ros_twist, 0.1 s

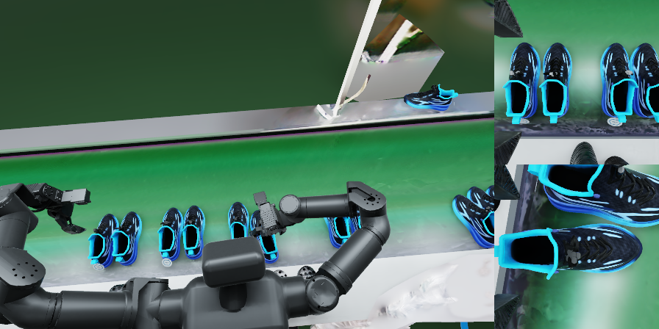R 285 -136 172, 0 0 -100, 18 -98 0, 102. L 348 534 387, 5 -17 -98, -100 0 -5, 102. Camera -88 -48 1419, 51 -2 -86, -8 -100 -3

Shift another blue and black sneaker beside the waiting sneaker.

right_twist: {linear: {x: 0.009, y: 0.006, z: -0.106}, angular: {x: 0.00, y: 0.00, z: 0.00}}
right_gripper: {position: 0.102}
left_twist: {linear: {x: 0.000, y: 0.000, z: 0.000}, angular: {x: 0.00, y: 0.00, z: 0.00}}
left_gripper: {position: 0.102}
